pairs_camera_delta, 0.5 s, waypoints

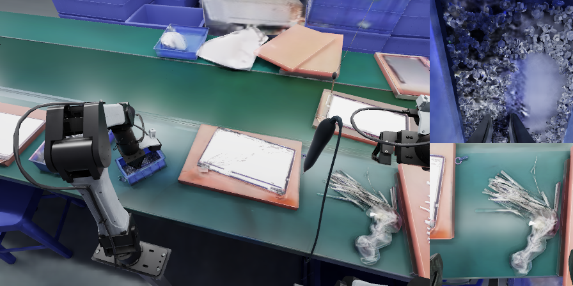R 410 35 514, 11 24 96, 97 17 -15, 98. L -282 77 844, 0 65 76, 58 61 -53, 14. Camera 719, 0 -64 -76

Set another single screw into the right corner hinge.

R: position x=+0 y=+0 z=+0 | L: position x=+0 y=-6 z=-5 rotation rx=+0.2 ry=-0.4 rz=+0.3 grip=-14
